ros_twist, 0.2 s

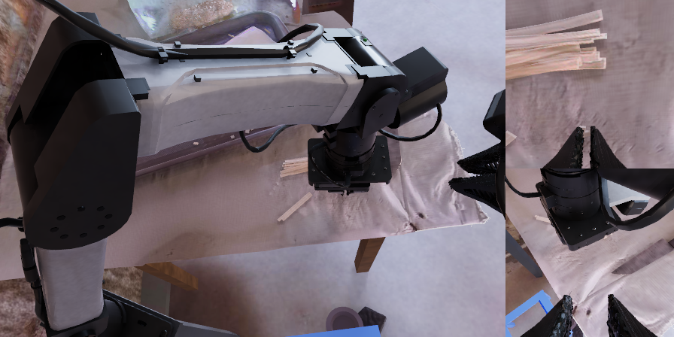R 291 -90 145, 16 76 -63, 98 -21 -1, 25. L 299 38 17, -1 0 -100, 30 -95 -1, 8. Camera 75 2 536, 36 31 -88, 35 -92 -18

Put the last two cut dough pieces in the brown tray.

right_twist: {linear: {x: 0.000, y: 0.000, z: 0.000}, angular: {x: 0.00, y: 0.00, z: 0.00}}
right_gripper: {position: 0.026}
left_twist: {linear: {x: -0.026, y: 0.094, z: 0.074}, angular: {x: 0.02, y: 0.03, z: 0.00}}
left_gripper: {position: 0.004}
